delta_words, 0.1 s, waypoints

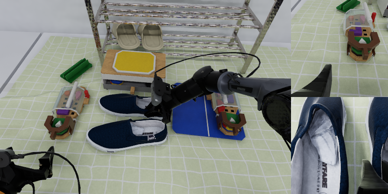R 20 527 375, -72 70 -2, -1 3 100, 13. L -289 474 203, -3 44 90, 100 1 3, 100. Camera 579, 2 77 64, 100 -2 0

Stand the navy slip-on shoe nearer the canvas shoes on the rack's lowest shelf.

R right 1 up 61 away 1 cw 1 close 13
